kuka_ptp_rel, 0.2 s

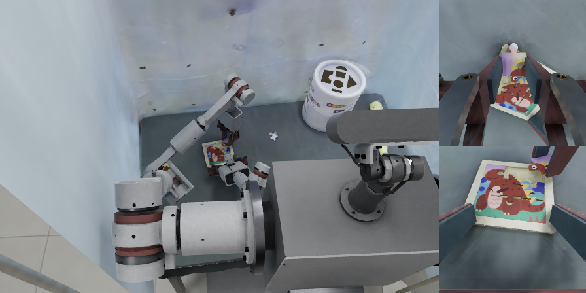R joints 120 -115 -148 -70 -20 73 48, 419 200 11, 70 22 -68, 29 -96 0, 78. L joints -120 -89 140 -95 -24 113 -4, 495 178 34, 0 2 -100, -78 -62 -1, 27. Camera -206 237 1112, 53 -2 -85, -4 -100 0

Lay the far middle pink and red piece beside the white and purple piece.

R: PTP_REL {A1 0.11, A2 -0.02, A3 -0.01, A4 0.10, A5 0.08, A6 -0.02, A7 0.04}
R: GRIP(78.1)
L: PTP_REL {A1 -0.01, A2 -0.06, A3 0.15, A4 0.33, A5 0.03, A6 -0.18, A7 0.24}
L: GRIP(23.2)
